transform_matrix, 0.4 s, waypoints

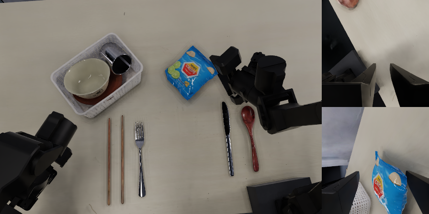R 399 -209 71, 77 40 -49, -35 -38 -86, 63. L 156 276 145, -10 43 -90, 75 -57 -35, 19. Camera 122 -5 769, 26 -4 -96, -17 -99 0
right matrix: 0.526 -0.352 0.774 0.399 -0.836 -0.379 0.396 -0.209 0.154 -0.856 -0.494 0.071; gripper: 0.063
left matrix: 0.659 0.745 -0.101 0.156 0.706 -0.566 0.426 0.276 0.260 -0.352 -0.899 0.145; gripper: 0.019

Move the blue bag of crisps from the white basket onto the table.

right matrix: 0.526 -0.353 0.774 0.390 -0.836 -0.379 0.396 -0.213 0.154 -0.855 -0.495 0.083; gripper: 0.064
left matrix: 0.659 0.745 -0.102 0.156 0.706 -0.565 0.427 0.276 0.261 -0.353 -0.898 0.145
